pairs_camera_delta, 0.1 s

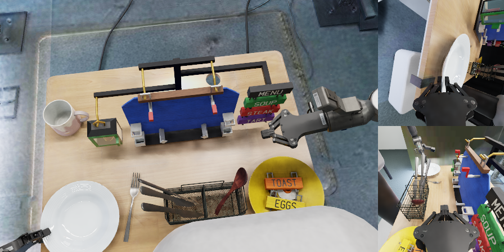R 177 20 737, -94 24 25, -15 -93 35, 0. L -380 285 832, 67 -22 71, 52 -54 -66, 8. Camera 912, 0 -36 -93

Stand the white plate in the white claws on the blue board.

R: position x=+0 y=+0 z=+0 rotation rx=+0.1 ry=-0.1 rz=-0.1 | L: position x=+0 y=-4 z=-8 rotation rx=-0.1 ry=-0.4 rz=+0.4 grip=-8
